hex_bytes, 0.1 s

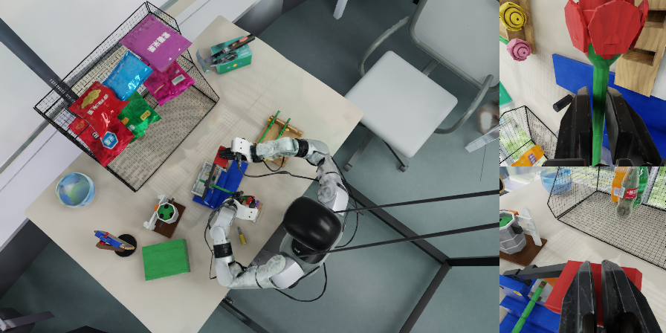R -92 1128 376, -95 32 4, 4 1 100, 8. L -39 1251 259, 21 77 61, -30 64 -71, 9. Camera 1331, 0 96 28, 100 0 0

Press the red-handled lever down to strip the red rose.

800800800800800800E8B800800800800800800FFF
